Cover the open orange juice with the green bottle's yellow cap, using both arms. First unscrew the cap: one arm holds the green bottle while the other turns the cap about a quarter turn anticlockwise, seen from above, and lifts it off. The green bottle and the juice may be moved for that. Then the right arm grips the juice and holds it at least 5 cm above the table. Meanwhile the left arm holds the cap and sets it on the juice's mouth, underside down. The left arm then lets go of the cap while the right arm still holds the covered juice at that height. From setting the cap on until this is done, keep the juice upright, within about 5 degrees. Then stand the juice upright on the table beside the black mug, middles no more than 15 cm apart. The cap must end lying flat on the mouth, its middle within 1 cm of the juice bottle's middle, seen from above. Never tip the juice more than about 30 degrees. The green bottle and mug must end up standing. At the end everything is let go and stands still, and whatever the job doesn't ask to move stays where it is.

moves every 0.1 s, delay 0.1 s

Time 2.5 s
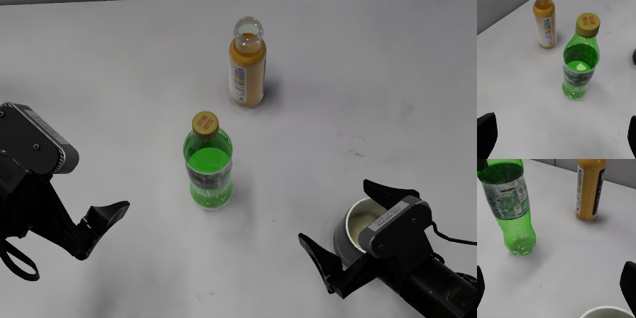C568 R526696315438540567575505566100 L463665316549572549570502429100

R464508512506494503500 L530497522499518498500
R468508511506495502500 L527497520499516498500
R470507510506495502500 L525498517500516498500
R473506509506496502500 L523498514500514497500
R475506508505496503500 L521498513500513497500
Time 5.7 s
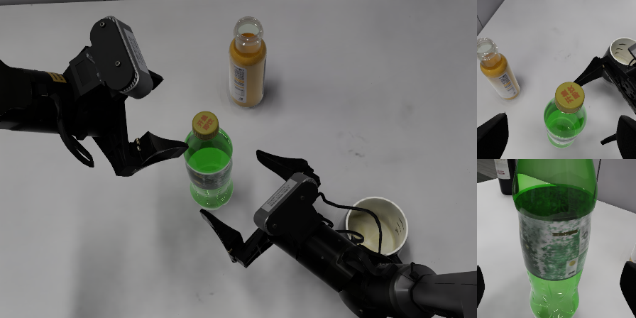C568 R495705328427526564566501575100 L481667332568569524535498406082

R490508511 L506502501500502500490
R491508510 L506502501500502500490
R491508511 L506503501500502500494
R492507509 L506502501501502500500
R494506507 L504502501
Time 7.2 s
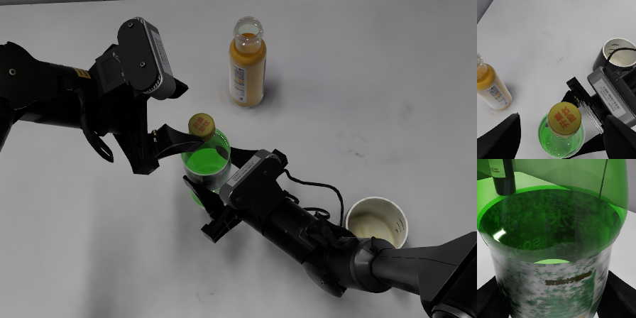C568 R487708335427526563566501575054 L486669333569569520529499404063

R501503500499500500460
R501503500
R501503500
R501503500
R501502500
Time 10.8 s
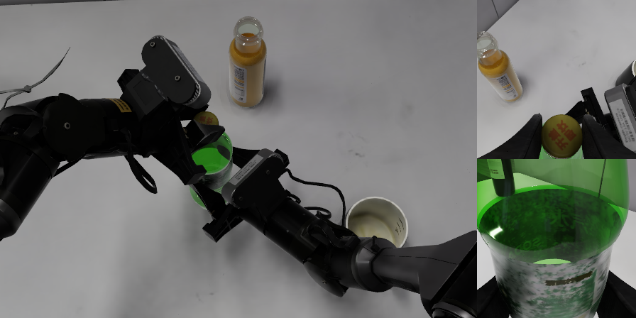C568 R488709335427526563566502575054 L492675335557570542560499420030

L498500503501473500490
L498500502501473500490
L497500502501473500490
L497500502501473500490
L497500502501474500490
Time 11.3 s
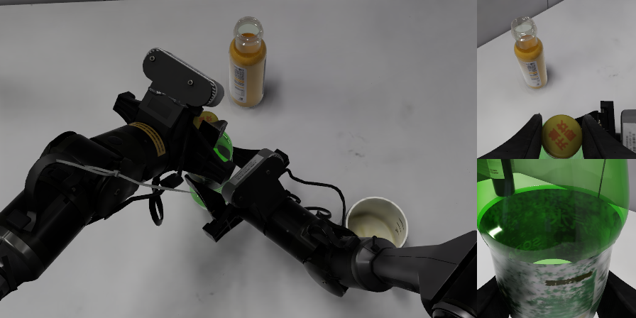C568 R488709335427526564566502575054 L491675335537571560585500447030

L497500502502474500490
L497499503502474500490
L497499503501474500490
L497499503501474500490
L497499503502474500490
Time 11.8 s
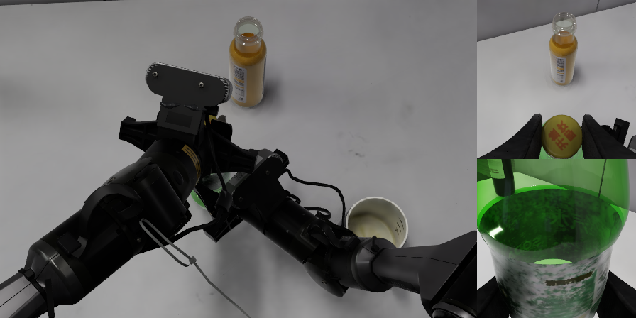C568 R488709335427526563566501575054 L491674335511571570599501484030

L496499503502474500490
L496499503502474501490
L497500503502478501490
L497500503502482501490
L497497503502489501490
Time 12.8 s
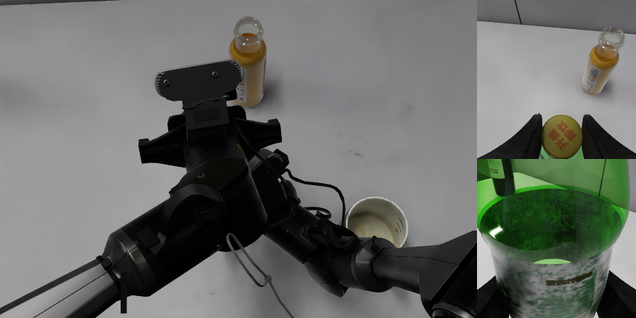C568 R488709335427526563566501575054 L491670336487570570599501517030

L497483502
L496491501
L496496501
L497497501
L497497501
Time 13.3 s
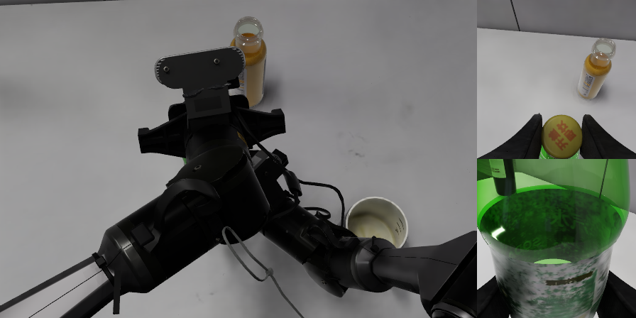C568 R488708335427526563565500576054 L491666336488570570599501516030

L497497501
L497498502
L498498502
L498498502
L499498501
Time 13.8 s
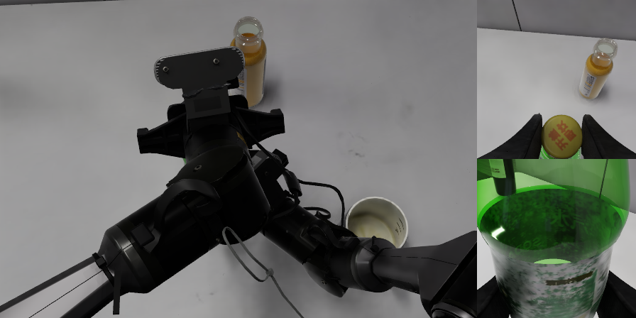C568 R488709335427526563566500575054 L490666336487570570599502517030

L499499501
hold
hold
hold
R500500500500500500540 L501496499500502499490
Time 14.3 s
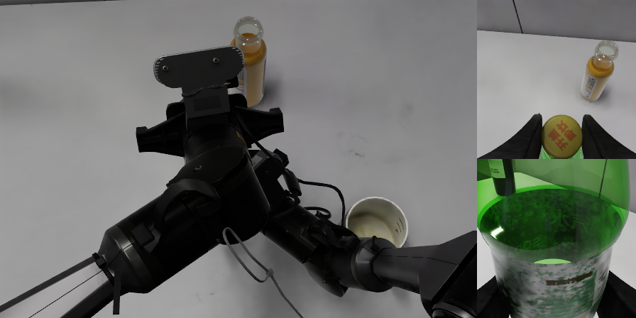C568 R488709335427527563566501575057 L490666336487569571599502517030

R500500500500500499540 L502493499500505499490
R501498499500500500540 L504487497499512499490
R502486499503500503520 L506481494497517499490
R507481494504500504505 L509481493496522498490
R512476489504500505500 L510483493496524498490
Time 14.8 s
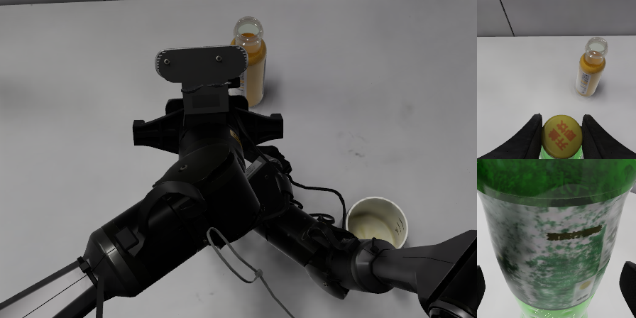C568 R490714333429534562566501575099 L491662335496571570600505502030

R517471486505501505500 L512488493496525498490
R521468485506501506500 L513491492497525498490
R526468490505501505500 L514493491497525497490
R529469496505502505500 L514495491497525497490
R531471506505503504500 L514498490498525497490
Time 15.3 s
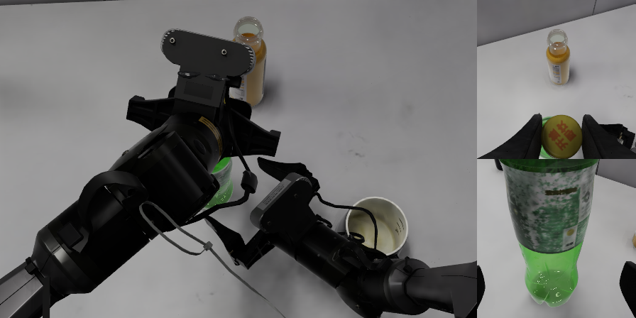C568 R501711326430535562566501575099 L496659332518576563595503469030

R531474511504503503500 L514500489498525497490
R529476518504504502500 L514499489499525497490
R527477523503504502500 L514498489500525496490
R523478528503505502500 L514497488501525496490
R520477531503505502500 L514497487501524495490
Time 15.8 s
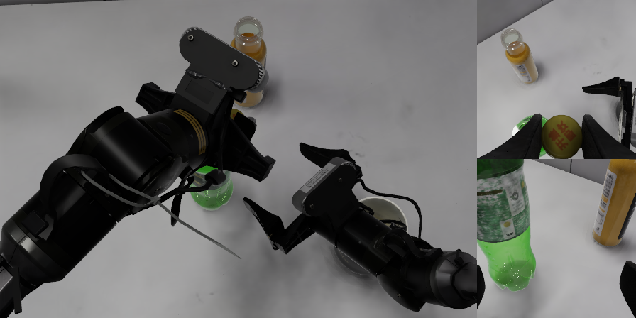C568 R514708333435538566571500570099 L500660328538578550579501438030

R513475536504505502500 L513497487502524495490
R508473539505505503500 L513496487502524494490
R502473541505505503500 L512496486503524494490
R498475539504504503500 L511496487503522494490
R497480529504502503500 L508496490502516495490
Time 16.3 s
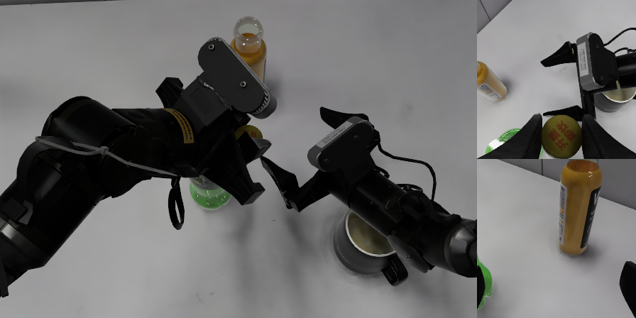C568 R518704347441539570576500565099 L505660323557574534551501414030

R496482525503502503500 L506497491501513495490
R495483523504502503500 L505500491500511496490
R495482523504502503500 L505501492500510496490
R496482520504501503500 L504502493499509497490
R497482518504501504500 L503502494499507497490
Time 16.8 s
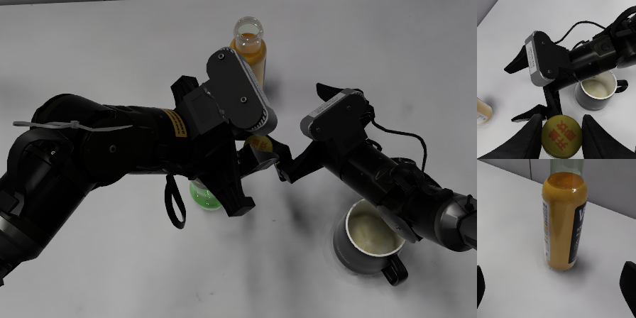C568 R517703353442540571578500563099 L507659320564572527538501408030

R496482516504501504500 L503503495498506497490
R496482515504501503500 L503503496498506497490
R496482515505501503500 L503504496498505497490
R496482515505501503500 L503504496498505497490
R496482513505501503500 L503504497498503497490
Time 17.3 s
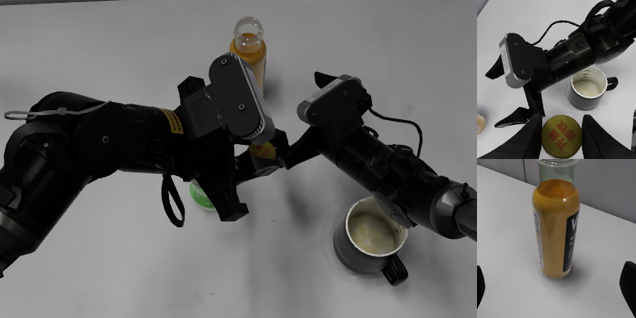C568 R516703357443541571578501562099 L507660318567571522530502405030

R497483510505501504500 L502503499498502498490
R498483508505500504500 L501503499497500498490
R498483507505500504500 L501502500497500498490
R498482507505500504500 L501501500498499498490
R497482507505500504500
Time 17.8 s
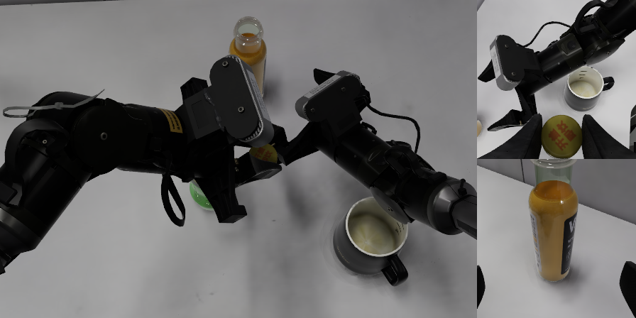C568 R516703358443541572579501562099 L508660318569570520528500404030

R497483506505500503500
R498487504504500502500
R499491502
R500494501
R500495500
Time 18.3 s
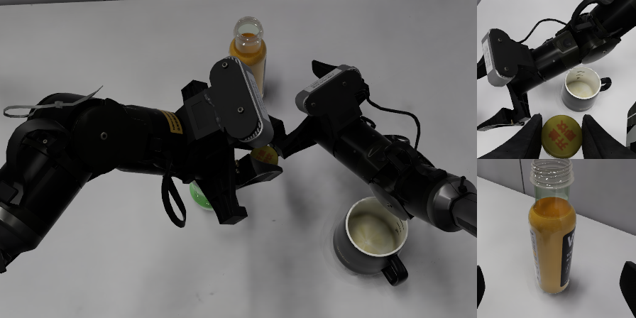C568 R515700359442537573579501562099 L508661318569570519528499404030

R500496500
hold
hold
hold
hold
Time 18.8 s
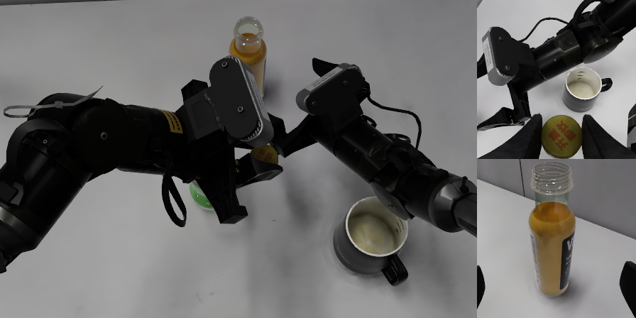C568 R515699359442536573579501562099 L508661318569570520529499404030

hold
R494502507
R489503515
R482508525
R478518529497500499500
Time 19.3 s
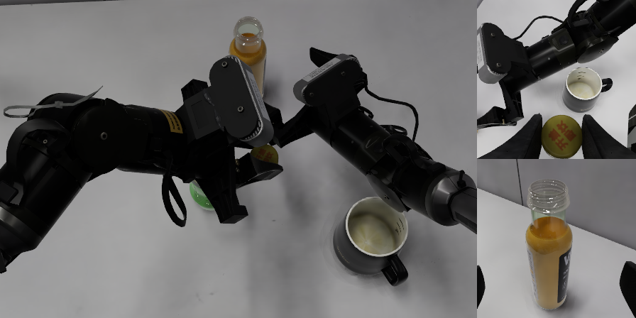C568 R512696365442533575579500561099 L508661318569570520529499404030

R478521525496500498500
R478524525496500499500
R477524525496499499500
R481523521497499499476
R486521514496500499476
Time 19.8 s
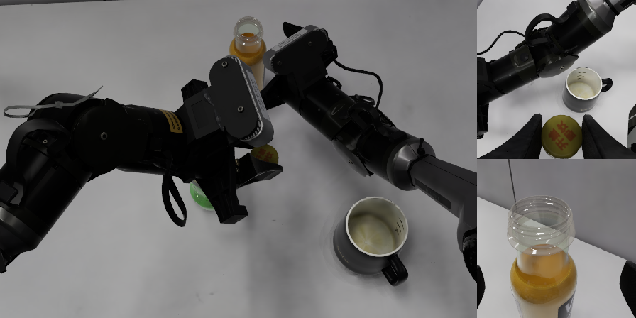C568 R504701377443533575579501561089 L508661318569570520529499404030

R491517505497499498460
R494513500497499498460
R496512497497499498460
R498513498497500498460
R499513498497500498460
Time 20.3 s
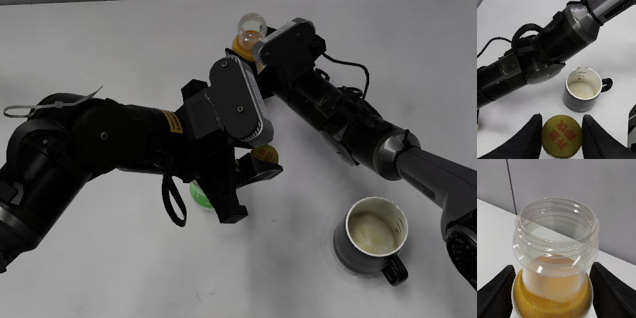C568 R502702378442534575579501561053 L508661318569570520529499404030

R499513497497499498460
R499508497
R499502498
R501489496498500500490
R502477494
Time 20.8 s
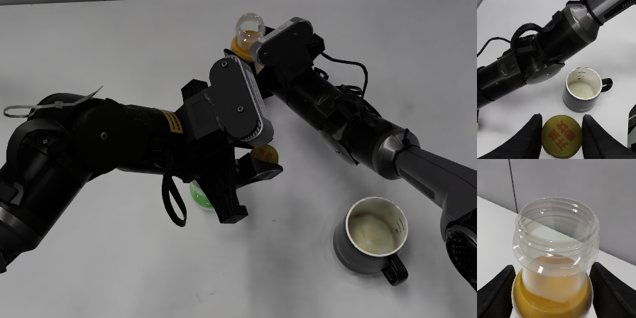C568 R501702378443536574579500562053 L508661318569570520529499404030

R506471481499497501490
R509466470502495502490
R506464472504494503490
R507462471506493505490
R506460467508492506490
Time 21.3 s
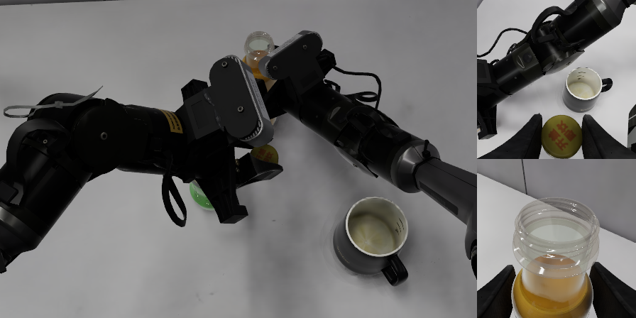C568 R505701368441543568576501565053 L508661318569570520529499404030

R506462470508493507490
R506463469508493506490
R506463466507493506490
R505465470507493506490
R505466468507493507490
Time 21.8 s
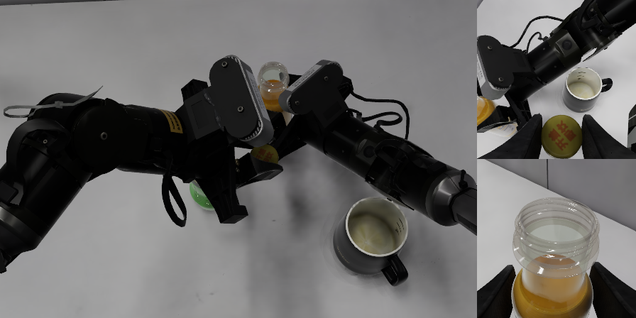C568 R510697352434542563569501572053 L508661318569570520529499404030

R506466465507492507490
R505468469506493506490
R505468467506493506490
R505469465506492506490
R504471467506493507490
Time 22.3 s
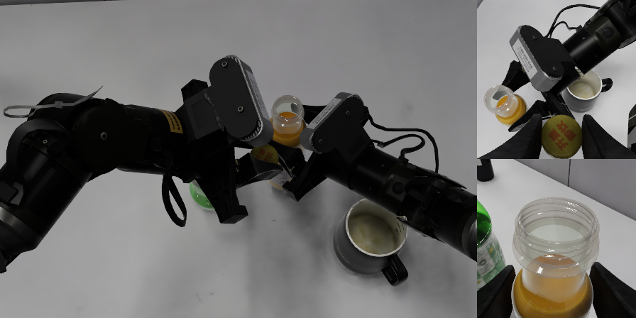C568 R514693339430541558564501577053 L508661318569570520529499404030

R503472471505493507490
R502473476505494506490
R502474479505495506490
R501476482505496506490
R501477485505496506490
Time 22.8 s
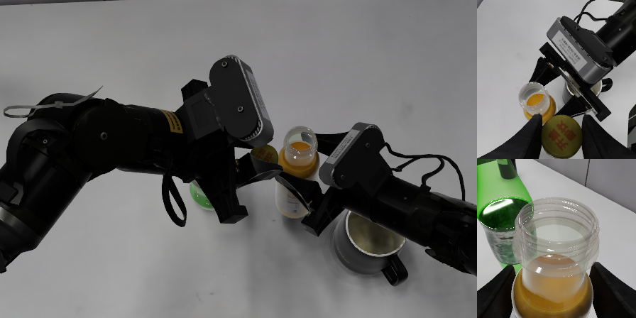C568 R516691329426540553558501581053 L508661318569570520529499404030

R500477489504497506490
R499478490504497506490
R499478490504497506490
R499479490504497506490
R500479490504497506490
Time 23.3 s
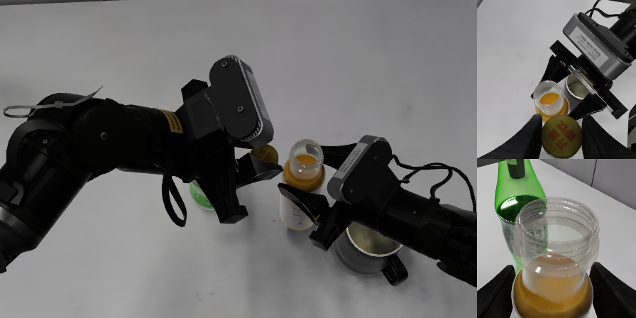C568 R517690325424540551556501583053 L508661318569570520529499404030

R499480493505498506490
R498480496505498505490
R497481498504498505490
R497480499504499506490
R497481500504499505490
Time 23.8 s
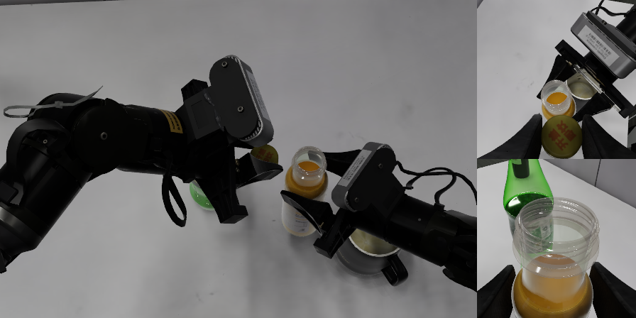C568 R518690323423540550555501583053 L508661318569570520529499404030

R497480500505499505490
R497483500504499505490
R498488501502499504490
R499493501
R500496502
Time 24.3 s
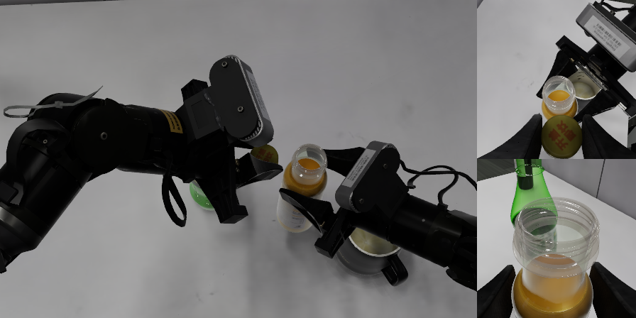C568 R517685323421534551555501584053 L508661318569570520529499404030

hold
hold
hold
hold
hold
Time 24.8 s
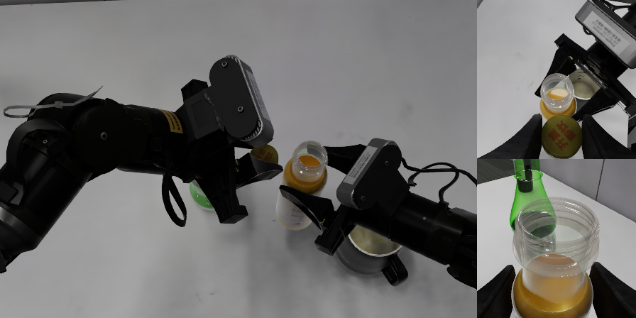C568 R517685323421534551554501584053 L508661318569570520529499404030

L505501502
L511502503
L520503507
L525504509
L524504508
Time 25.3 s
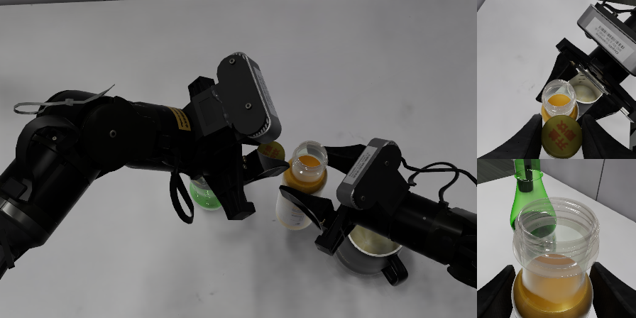C568 R517685323421534551554501584053 L513661320569569520529499404030

L521505507
L518504506
L516504505
L514504504
L513503503
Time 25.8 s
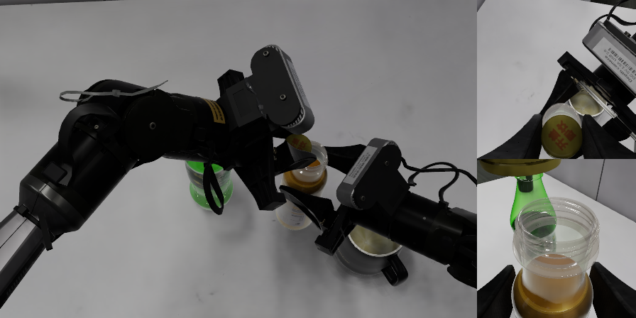C568 R517685323421534551554501584053 L518663322569570520529499404030

L511502503
L509504503
L509506502
L508507502
L507506501
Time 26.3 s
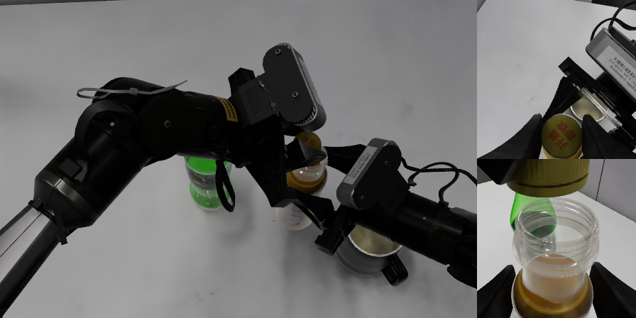C568 R517685323421534551554501584053 L520664323569569521529500404030

L505505500
L504504499
L504504499
L504504499
L504504499
L503503500
L502502500
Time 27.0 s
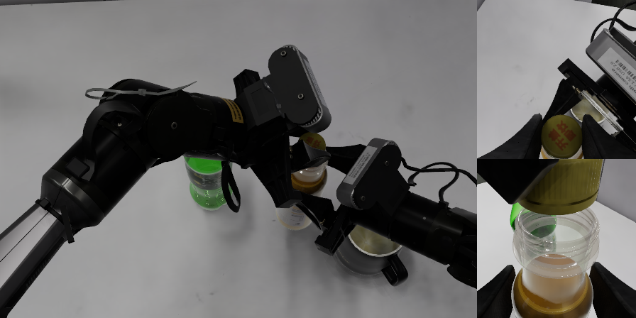C568 R517685323421534551554501584053 L521665323569570520529499404030

hold
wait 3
L500500501
L500502500
L500504500
L500505500
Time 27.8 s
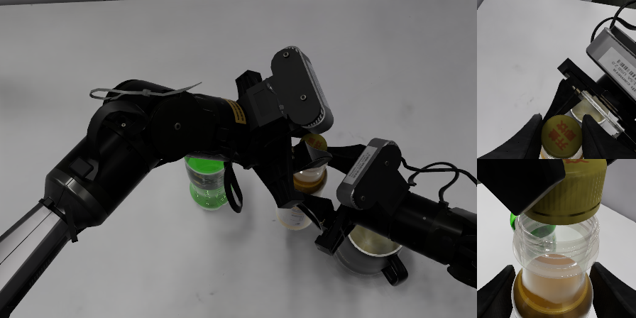C568 R517685323421534551554501584053 L521665324569570521529500404030

L499506499
L499506498
L499506498
L500504498
L500503498499501500526
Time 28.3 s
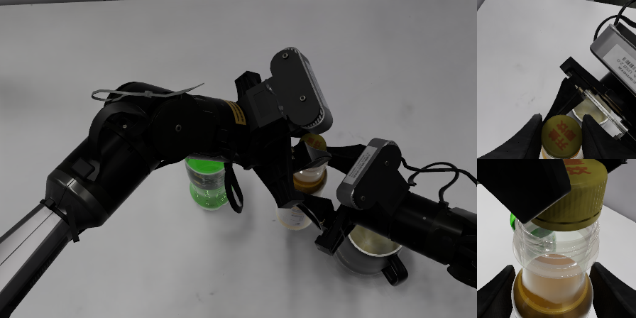C568 R517685323421534551554501584053 L521666324568570521530500405030

L500503498499501500526
L500503498499501500522
L500503498499501500505
L500502499
L499501499
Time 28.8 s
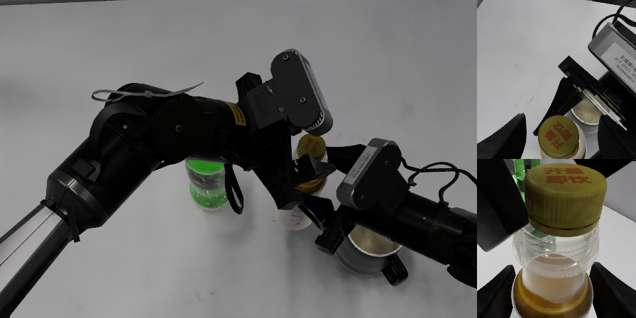C568 R517685323421534551554501584053 L521667323569570521529500404055

hold
L497495500
L495488499
L486475496
L477462494
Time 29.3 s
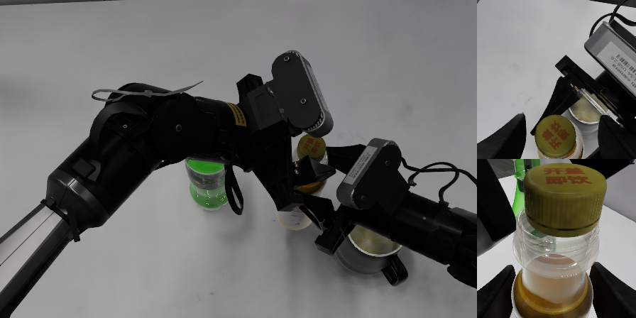C568 R517685323421534551554501584053 L520664322569570519528498404055

L473460494
L474463495
L483477496
L490487498
L494493499
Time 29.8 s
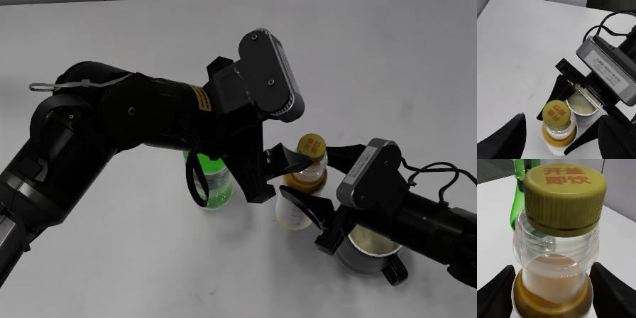C568 R517685323421534551554501584053 L514655321569569519528498404055

L495494500
L496494500
L496494500
L496494500
L497495500
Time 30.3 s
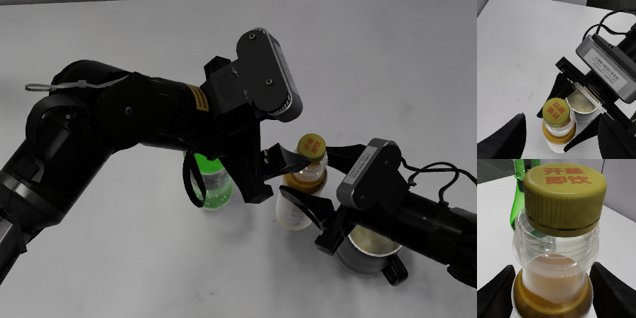C568 R517685323421534551554501584053 L513654321569570519528499404055

L499497500
hold
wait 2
R500504500
R500507500
R500516500
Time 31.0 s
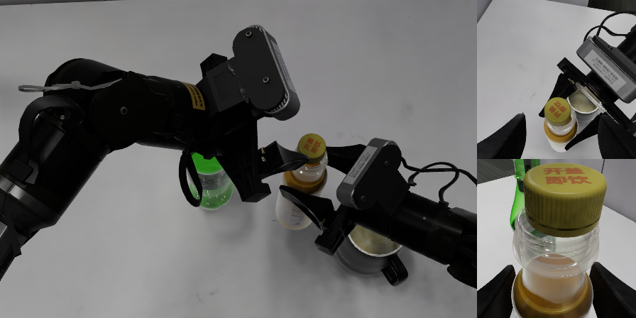C568 R517685324421534551554501584053 L513653321569570520528499404055

R500525499
R500535498
R500540498
R500535498
R501528498
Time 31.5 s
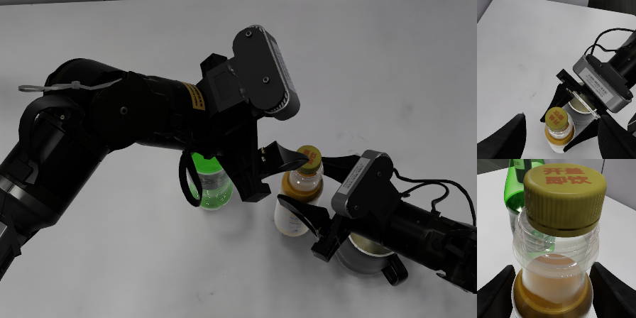C568 R517697324421535550554501584053 L513653321569570520528499404055

R501519498
R500515498
R500513498
R500512497499500500490
R501511497
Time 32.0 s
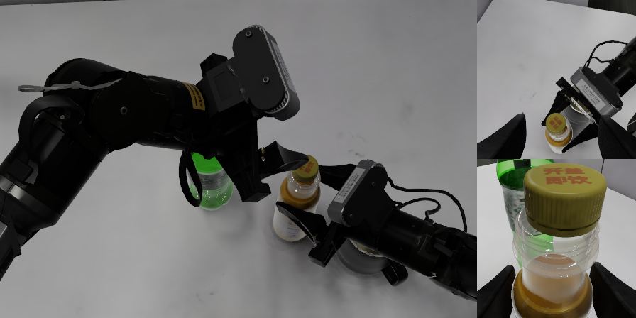C568 R517702324421535551554501584053 L513653321569570520528499404055

R501511496498500499490
R500509496499500499528
R500508496498500499528
R500508495498500499524
R502512495497500498506
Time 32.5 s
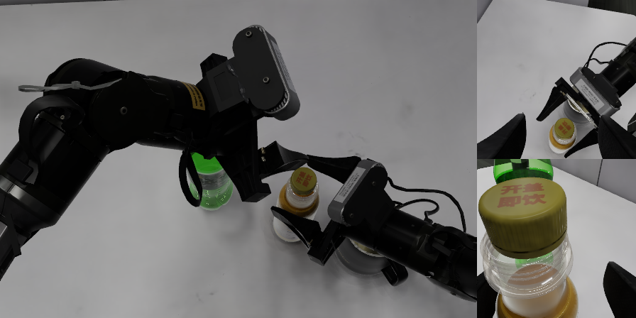C568 R517701325421532552555501584080 L513653321569570520528499404055

R502513494497500497500
R502513494497500497500
R502513494497499497500
R505511492497499497500
R508507490497499498500
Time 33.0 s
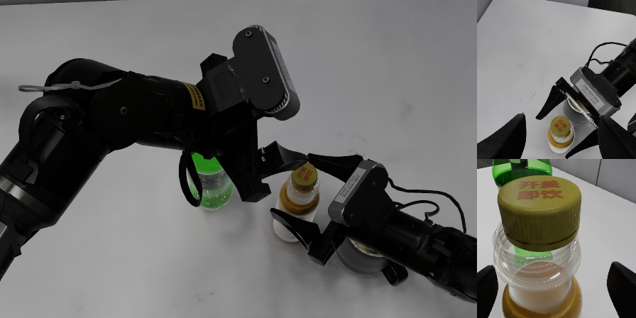C568 R517702324421533552555501583080 L513653321569570520528499404055

R517499486
R525492482
R520492486
R519492486
R518492486
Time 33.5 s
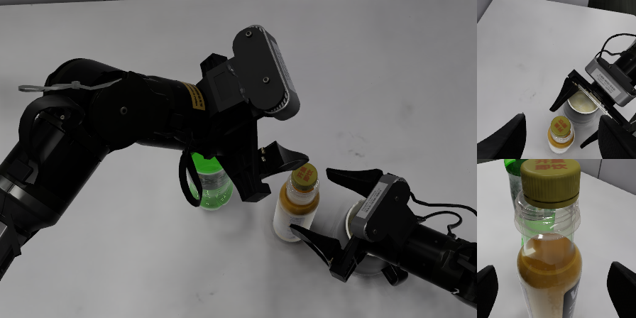C568 R524701319421535551554501584080 L513653321569570520528499404055

R520492486
R517494487
R514495489
R512496491
R511497493
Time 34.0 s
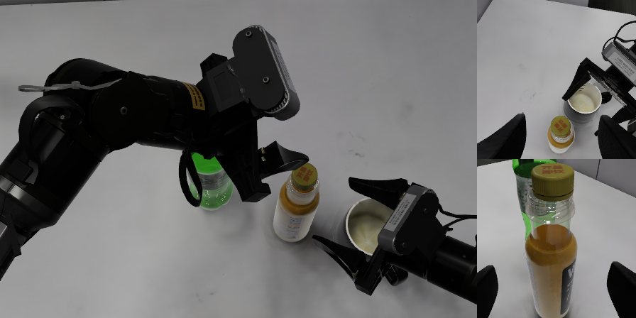C568 R530697315421534550554501584080 L513653321569570520528499404055

R510498494
R509498494
R509498494
R508498494
R506498495
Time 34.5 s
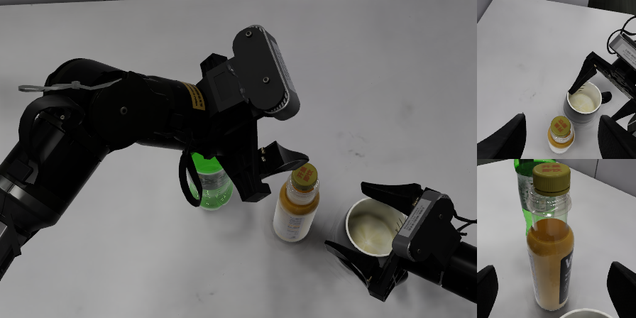C568 R533696313421535550554501584080 L513653321569570520528499404055

R503499497
R502499498
R502499499
R502499499
hold
